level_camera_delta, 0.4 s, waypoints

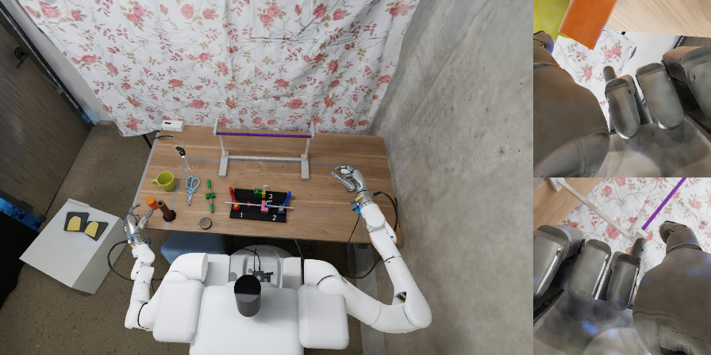R 306 1071 667, -84 29 46, -53 -30 -79, 22, tips -60 -145 235, -56 -175 235, -29 -143 139, -8 -144 135, 11 -149 126. L -620 1338 602, 29 51 81, -94 0 33, 64, tips -72 131 222, -72 207 223, -33 154 124, -12 156 120, 8 162 113. Camera 1420, 0 86 51, 100 0 0

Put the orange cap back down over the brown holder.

R500500500500500500502t500500500i500501500r500500500 L498505518500500500503i500500500
